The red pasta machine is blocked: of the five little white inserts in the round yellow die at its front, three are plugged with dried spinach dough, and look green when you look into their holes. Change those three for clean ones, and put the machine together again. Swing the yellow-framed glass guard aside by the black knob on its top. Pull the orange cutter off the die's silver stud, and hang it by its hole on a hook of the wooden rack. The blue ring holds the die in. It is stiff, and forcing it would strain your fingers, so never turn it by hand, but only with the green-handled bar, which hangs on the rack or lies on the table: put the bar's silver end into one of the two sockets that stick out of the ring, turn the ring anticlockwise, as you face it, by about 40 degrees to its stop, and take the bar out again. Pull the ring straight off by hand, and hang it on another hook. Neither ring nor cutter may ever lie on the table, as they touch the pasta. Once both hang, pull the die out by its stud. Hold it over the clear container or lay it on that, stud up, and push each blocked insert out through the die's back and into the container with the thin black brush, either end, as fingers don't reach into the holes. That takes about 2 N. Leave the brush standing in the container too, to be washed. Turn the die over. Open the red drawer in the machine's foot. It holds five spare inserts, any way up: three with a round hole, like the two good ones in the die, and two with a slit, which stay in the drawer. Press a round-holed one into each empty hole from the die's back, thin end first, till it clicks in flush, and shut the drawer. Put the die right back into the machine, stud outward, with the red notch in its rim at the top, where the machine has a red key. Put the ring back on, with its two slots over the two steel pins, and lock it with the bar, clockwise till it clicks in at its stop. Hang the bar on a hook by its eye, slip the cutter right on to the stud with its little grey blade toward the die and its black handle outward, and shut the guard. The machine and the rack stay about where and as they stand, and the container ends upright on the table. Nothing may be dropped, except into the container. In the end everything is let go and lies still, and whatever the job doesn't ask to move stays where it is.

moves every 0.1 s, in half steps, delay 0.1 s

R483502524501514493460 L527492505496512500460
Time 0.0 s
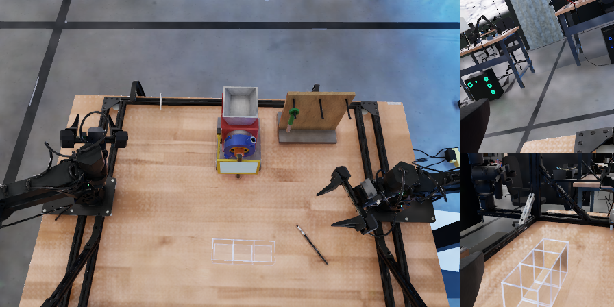C566 R560711307405500467467503594080 L398713380479501598591538519080

R464504546501528484460 L553486508489526501460
R446504577503540479472 L588480507482540495467
R436504593504542476492 L610482503478546495486
R433504605501540479500 L623484492475548494495
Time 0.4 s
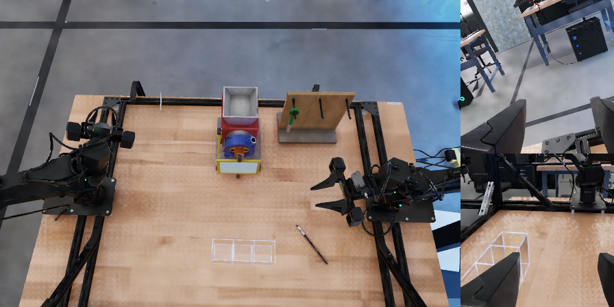C566 R552711318401510488488504599040 L410710381499510600593538498037

R433508605500538482500 L622488486475546494500
R438508603501534488500 L621488475477546498500
R444512596502530490500 L619488470477544498500
R454512580503526492500 L616486460477542498500
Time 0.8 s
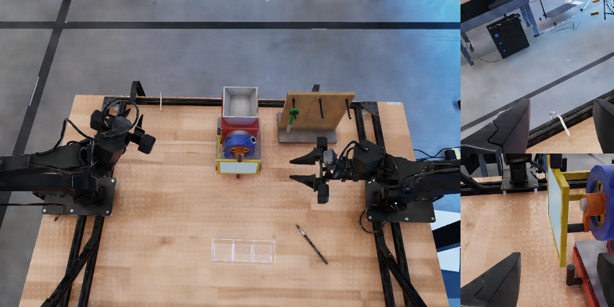C566 R539713339403523513514504599040 L434707377530526592587531462034

R460510564504520494500 L614486456479540497500
R472508544503514496500 L614486450479540497500
R482508531501510497500 L610484447479540499500
R491506513 L607484442480540501500
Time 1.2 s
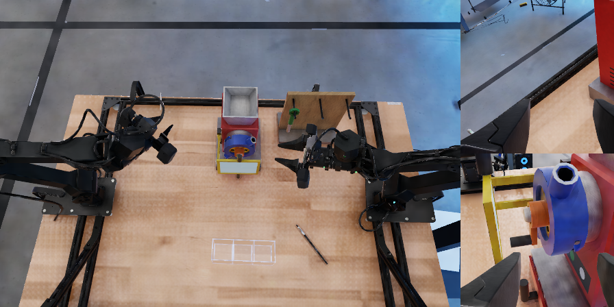C566 R532715350407526525526501596040 L457705368554539575572524435034

R496504506 L607484440480540501500
L606486438481540502500
R500504500 L603486437481538502500
L598486440482536504500
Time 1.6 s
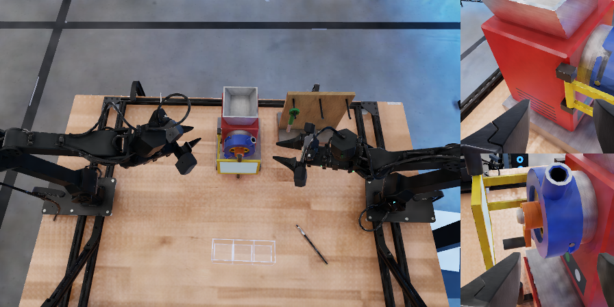C566 R531715351407526527528501596040 L479702356571548551552513416034

L592490442481536507500
L577494457485530505500
L565496464487524504500
L545498478491516504500
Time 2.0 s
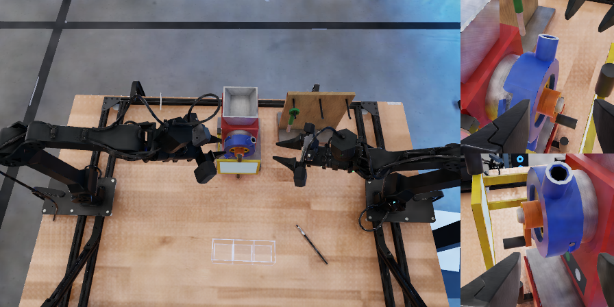C566 R531715351407526527528501596040 L496700346578556528532503405034

L531500485493512503500
L514502493496506502500
L504502498
hold
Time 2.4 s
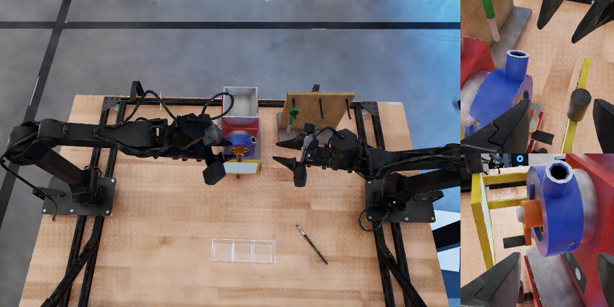C566 R531715351407527527528501596040 L502700344579558520525500403034

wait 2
L512516497
L523528493
L527530491
L527530491502502499500
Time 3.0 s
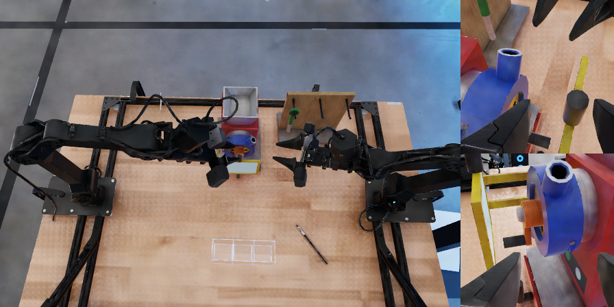C566 R531715351407527527528501596040 L504703343579558520525500403034

L522522494
L515516495
L505508497
hold
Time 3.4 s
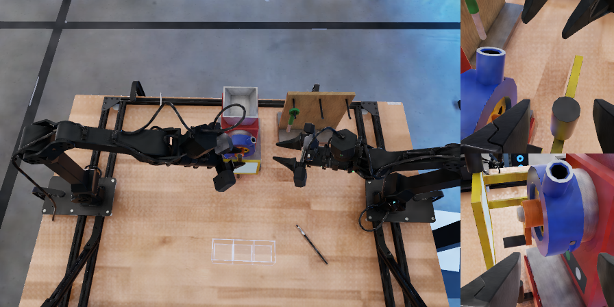C566 R531715351407527527528501596040 L508707342579558520524500403034

hold
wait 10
L500498500499500498493
L500498500499500498493
L500500500500500500486
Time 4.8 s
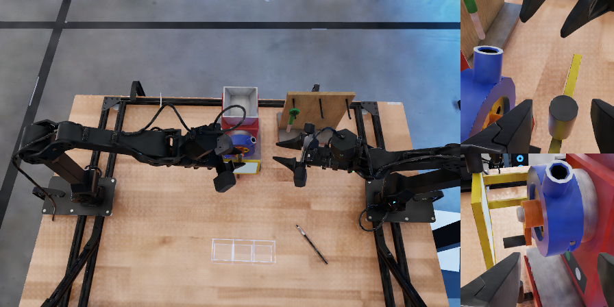C566 R531715351407527527528501596040 L508708342579557520524500403030

L500500500500500500486
L500500500500500500486
L500500500500500500489
L500498500500500500491
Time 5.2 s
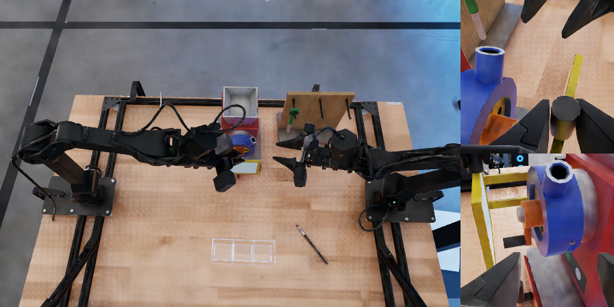C566 R531715351407527527528501596040 L508708342579557520525500403014

L500500500500500500495
L502498499500500500495
L473502491500496500495
L446502479499492498490
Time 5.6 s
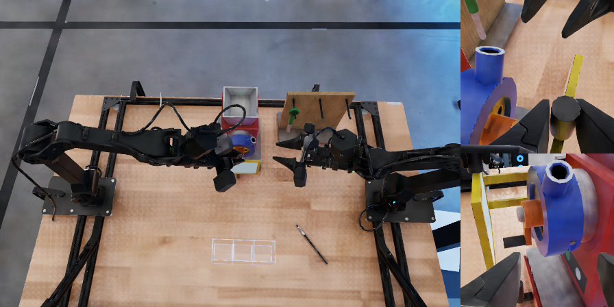C566 R531715351407527527528501596040 L507708341579558520525500403014

L417504480498486501490
L404506489499484503490
L398506509499484503490
L401506525500484500490
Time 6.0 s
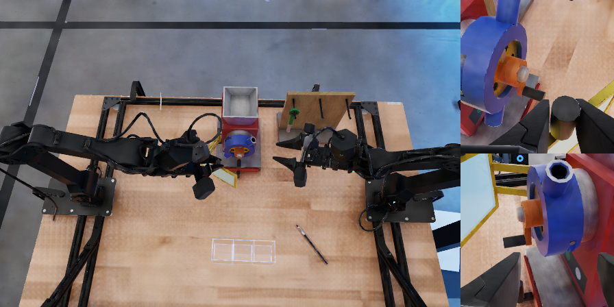C566 R531715351407527527528501596040 L491708338577558527533500406014

L408502544500484500490
L414504561501482502490
L428502577501482502490
L439502589503482501490
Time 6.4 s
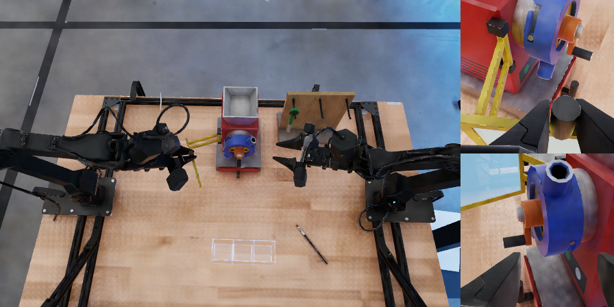C566 R531715351407527527528501596040 L473708346574558534542500409014

L457502600503482501490
L473498606502482499490
L492496590502488499490
L506496577502490499490
